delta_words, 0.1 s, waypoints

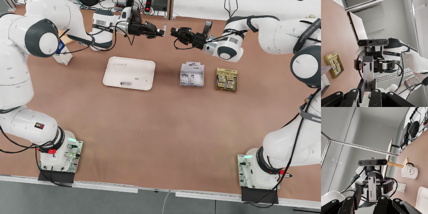R 80 780 769, -93 -3 37, 7 96 26, 33. L 21 788 767, 97 1 -23, -5 -97 -25, 16. Camera 1085, 2 91 41, 100 -2 0

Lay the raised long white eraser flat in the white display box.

R left 25 up 1 away 12 ccw 1 open 1 L right 1 tipaway 0 close 16
